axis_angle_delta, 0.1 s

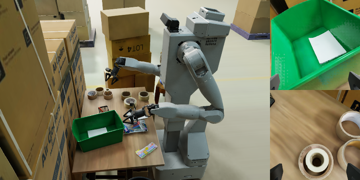R 560 -270 166, 54 46 -71, 64 -77 -1, 79. L 454 242 168, 94 -1 -35, -12 -95 -29, 89. Camera 502 1334 1161, -9 -82 -56, -99 11 0

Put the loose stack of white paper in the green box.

right position: 0.1 -0.3 1.2; rotation: -0.73 -0.63 0.27 0.7; gripper: 8.0
left rotation: -0.99 0.12 0.08 0.1
